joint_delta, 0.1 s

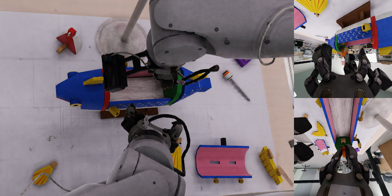R joints 9 -90 -38 -76 -2 -15 66, 386 -40 183, 3 -21 -98, 100 7 1, 9. L joints 77 -67 -26 -113 -101 -37 54, 292 -12 168, 56 -31 -77, 48 88 0, 89. Camera 147 199 852, 26 -28 -92, -8 -96 27

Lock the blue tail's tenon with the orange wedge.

R491504491501494500498491 L500500500500500500500501
